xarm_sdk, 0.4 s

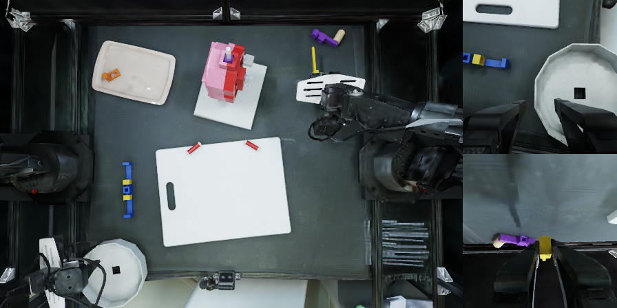R 236 -236 75, 51 1 -86, -3 100 0, 11. L -216 333 83, 6 -40 -92, -99 -17 1, 36. Camera 15 -8 701, 3 -1 -100, 0 -100 1
right.set_servo_cartesian([235.6, -236.4, 75.0, -179.7, 30.8, -178.1])
right.set_gripper_position(153)
left.set_servo_cartesian([-215.5, 332.8, 83.1, 179.6, -23.6, -80.0])
left.set_gripper_position(496)

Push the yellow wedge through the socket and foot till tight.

right.set_servo_cartesian([187.0, -201.6, 79.3, -179.7, 32.4, -180.5])
right.set_gripper_position(0)
left.set_servo_cartesian([-215.6, 332.9, 83.2, 179.6, -23.7, -80.1])
left.set_gripper_position(506)
